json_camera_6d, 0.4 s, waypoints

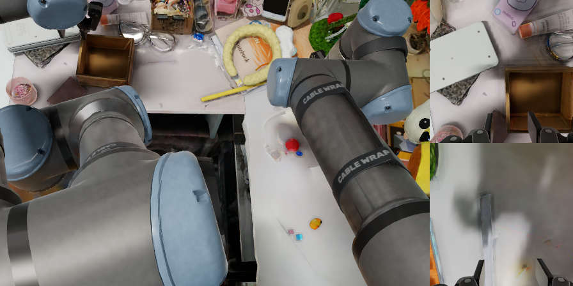R 229 -102 927, -12 31 94, 38 89 -25, 57. L -283 -222 820, -12 31 94, 99 8 10, 40. Camera 867, 13 -31 -94
{"right": {"position": [0.229, -0.102, 0.927], "rotation": [0.917, -0.328, 0.228, 0.380, 0.892, -0.245], "gripper": 0.057}, "left": {"position": [-0.283, -0.222, 0.820], "rotation": [0.041, -0.948, 0.316, 0.992, 0.076, 0.102], "gripper": 0.040}}

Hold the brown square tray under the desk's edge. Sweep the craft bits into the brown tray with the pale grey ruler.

{"right": {"position": [0.177, -0.113, 0.923], "rotation": [0.914, -0.334, 0.230, 0.386, 0.890, -0.244], "gripper": 0.057}, "left": {"position": [-0.283, -0.222, 0.820], "rotation": [0.040, -0.948, 0.314, 0.992, 0.076, 0.103], "gripper": 0.040}}
